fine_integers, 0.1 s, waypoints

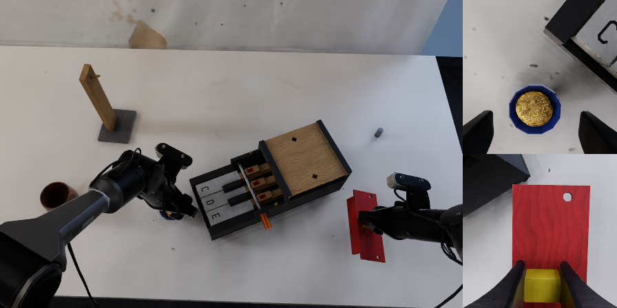R 250 -285 89, 32 35 -88, -1 -93 -37, 26. L 282 156 78, 11 -6 -99, -47 -88 0, 68. Camera -7 6 875, 46 2 -89, 3 -100 0
25041,-28460,8899,-27275,1043,-4497,2566,28180,15567,7762,30141,-7521,1938,6772

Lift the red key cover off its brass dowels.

25451,-29855,5978,-27138,1717,-4472,0,28237,15617,7716,30182,-7600,1864,6764
